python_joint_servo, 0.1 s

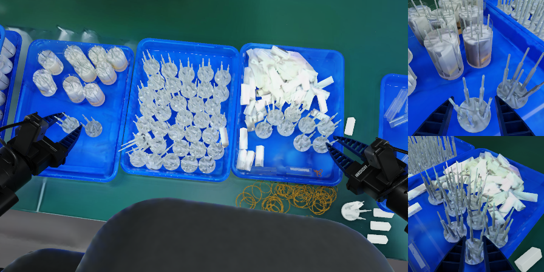R joints 5 -41 6 -75 62 -49 -14, 341 -267 62, 57 66 -49, 76 -65 0, 19. L joints 15 26 11 -77 -75 -42 11, 320 333 21, 75 -40 -53, -47 -88 0, 48. Camera 128 -7 931, 22 3 -98, 13 -99 0
right.servo_j([0.087, -0.720, 0.110, -1.306, 1.089, -0.852, -0.251])
right.gripper.move(0.019)
left.servo_j([0.269, 0.459, 0.190, -1.338, -1.303, -0.741, 0.198])
left.gripper.move(0.048)

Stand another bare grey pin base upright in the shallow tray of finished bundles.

right.servo_j([0.131, -0.762, 0.099, -1.401, 1.092, -0.832, -0.191])
right.gripper.move(0.012)
left.servo_j([0.329, 0.481, 0.204, -1.417, -1.300, -0.747, 0.160])
